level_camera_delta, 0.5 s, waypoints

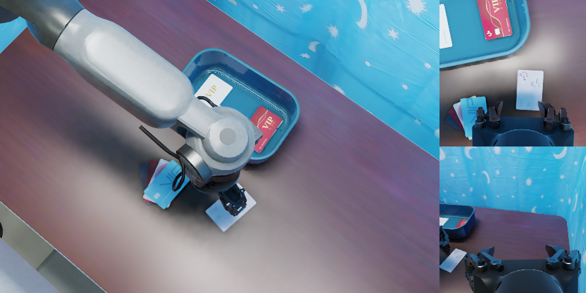R 178 864 20, 33 59 74, 91 0 -41, 89. L -2 1032 244, 1 100 0, 70 -1 -72, 65. Camera 1092, 0 95 31, 100 0 0

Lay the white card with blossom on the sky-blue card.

L522499492500505500501
